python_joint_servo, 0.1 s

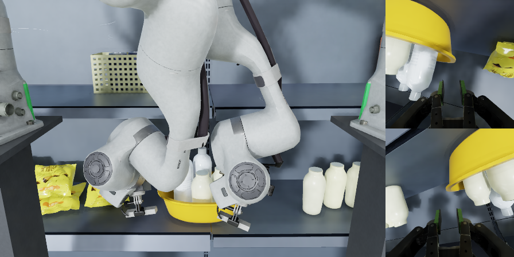R joints 75 74 1 -122 -102 114 33, 265 -149 146, 88 -16 -46, 29 93 24, 33. L joints -112 87 24 -123 113 137 -54, 315 131 147, 87 -19 -45, 9 96 -25, 34. Camera -573 -1 565, 96 1 -29, 1 -100 0
right.servo_j([1.312, 1.293, 0.011, -2.124, -1.772, 1.983, 0.583])
right.gripper.move(0.033)
left.servo_j([-1.949, 1.511, 0.426, -2.139, 1.975, 2.391, -0.946])
left.gripper.move(0.034)

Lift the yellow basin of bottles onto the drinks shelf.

right.servo_j([1.305, 1.304, 0.001, -2.111, -1.783, 1.992, 0.585])
left.servo_j([-1.936, 1.529, 0.431, -2.117, 1.983, 2.394, -0.944])
left.gripper.move(0.033)
